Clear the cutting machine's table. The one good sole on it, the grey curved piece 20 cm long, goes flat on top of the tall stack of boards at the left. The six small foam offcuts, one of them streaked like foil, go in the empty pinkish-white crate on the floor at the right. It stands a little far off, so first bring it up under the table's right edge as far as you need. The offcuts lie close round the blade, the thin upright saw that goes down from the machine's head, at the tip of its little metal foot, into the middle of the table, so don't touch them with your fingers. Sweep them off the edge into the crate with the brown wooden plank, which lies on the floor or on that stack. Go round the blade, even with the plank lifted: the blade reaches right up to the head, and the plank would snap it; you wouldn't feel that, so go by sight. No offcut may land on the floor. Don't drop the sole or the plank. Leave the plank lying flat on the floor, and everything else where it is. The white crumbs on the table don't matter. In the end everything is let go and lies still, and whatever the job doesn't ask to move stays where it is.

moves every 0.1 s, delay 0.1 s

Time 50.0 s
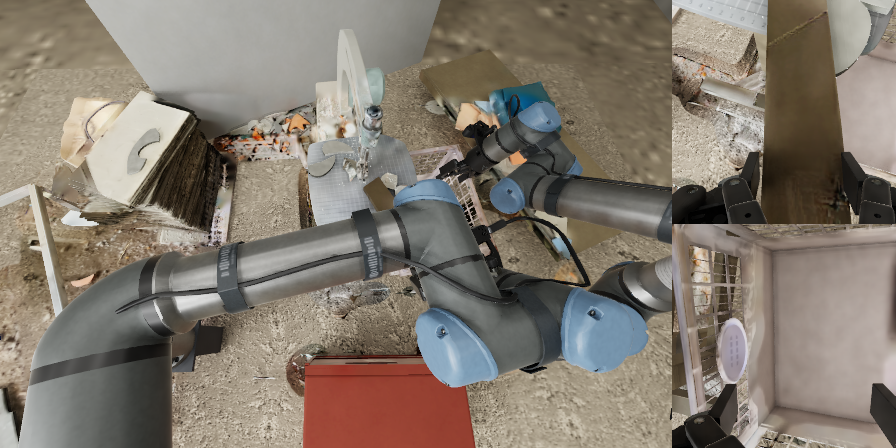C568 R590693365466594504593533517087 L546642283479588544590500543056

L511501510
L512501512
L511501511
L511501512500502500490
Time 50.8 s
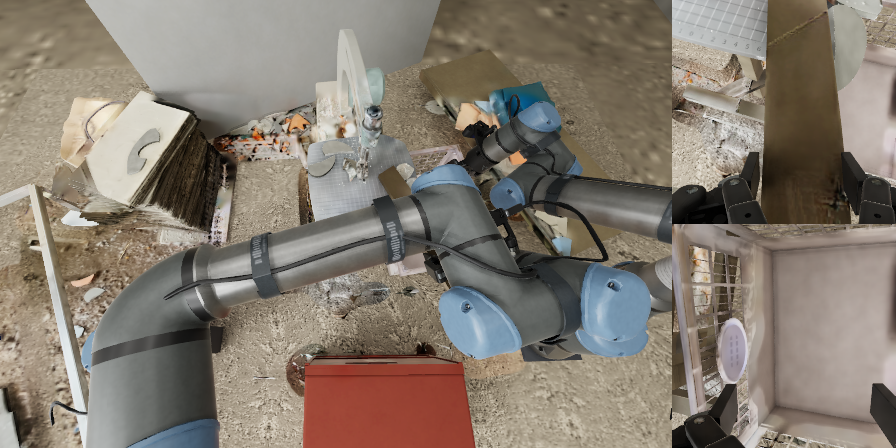C568 R590693365466594504593533517087 L554642291480587545592500540056

L503500511500510500490
L501501510500510500490
L502498509500507500490
L503498508500505500490
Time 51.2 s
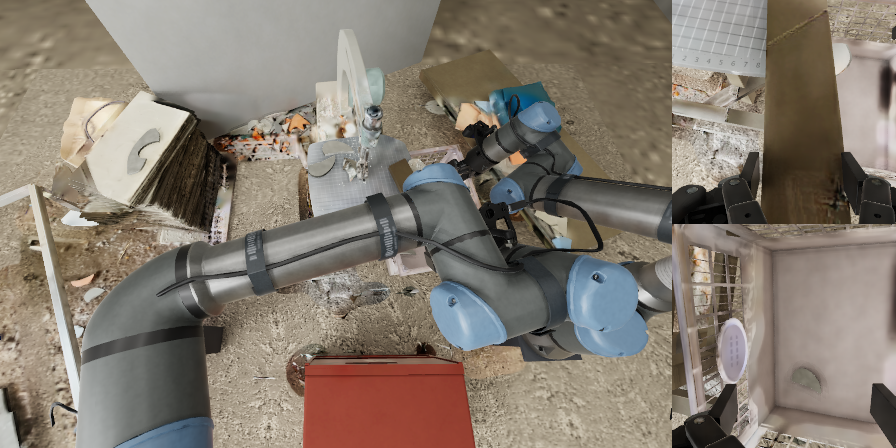C568 R590693365466594504593533517087 L555643294485587546595500530056

L505498508500505500490
L505499507500504500490
L503500505
L502495501501502501490
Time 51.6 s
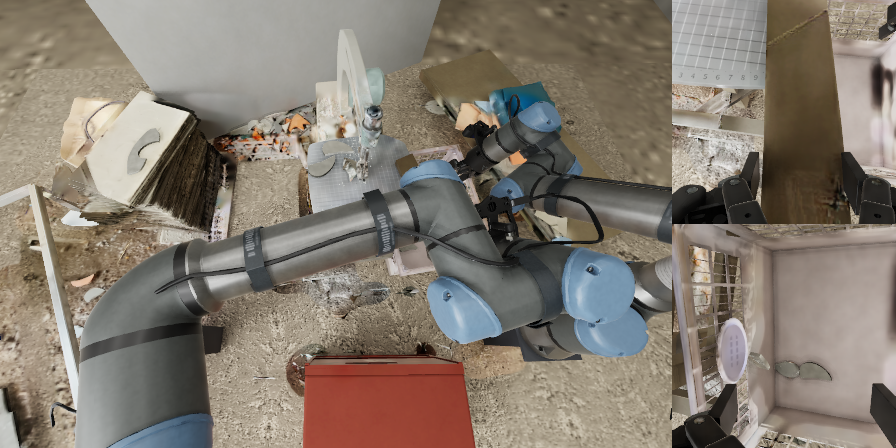C568 R590693365466594504593533517087 L557642297488587547597500525056

L502490497502501501490
L502485495503501501490
L502486494503500501490
L501491496
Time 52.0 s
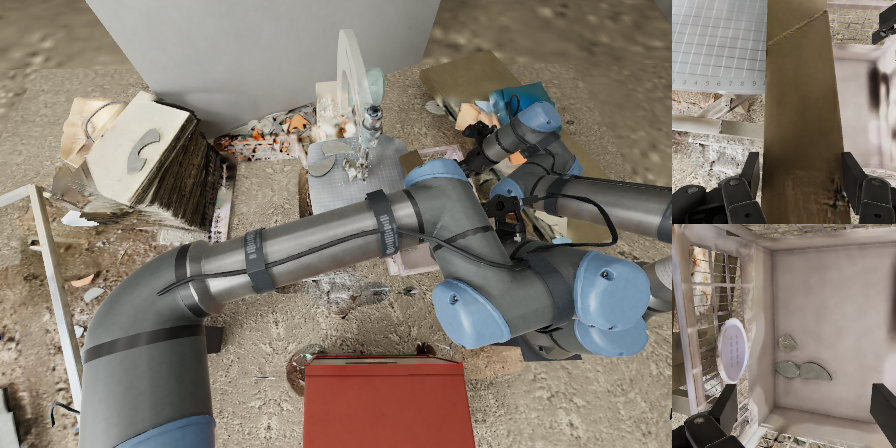C568 R590693365466594504593533517087 L558639296488586549597500524056

L501497498
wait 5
L497497497
L491488491500504500490
L480475481499509499490
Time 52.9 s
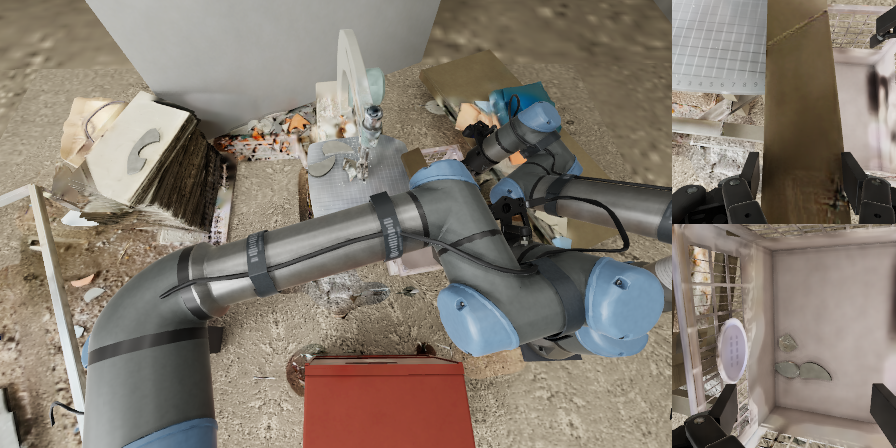C568 R590693365466594504593533517087 L557637295487585550597501523056

L468461471498514499490
L455455462497517499490
L445453456498521500490
L435454452498524500490
